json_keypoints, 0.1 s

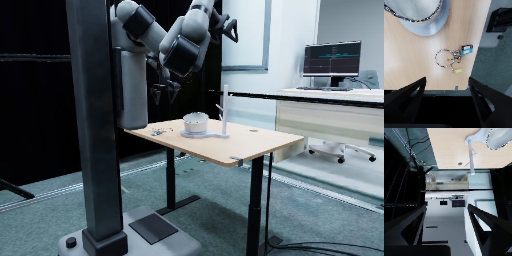R 276 -251 434, 79 -1 -62, 1 100 0, 89. L 303 193 162, -1 2 -100, -100 -2 1, 89. Camera -503 -929 316, 65 73 -21, 75 -67 0
{"right": {"points": [181.5, -250.3, 508.0, 275.4, -305.9, 434.0, 276.1, -196.5, 433.6]}, "left": {"points": [303.8, 190.6, 281.5, 248.2, 192.2, 162.0, 357.0, 193.9, 161.0]}}

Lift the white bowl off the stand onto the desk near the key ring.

{"left": {"points": [302.8, 186.6, 280.0, 267.4, 187.8, 160.2, 336.6, 188.9, 159.8]}}
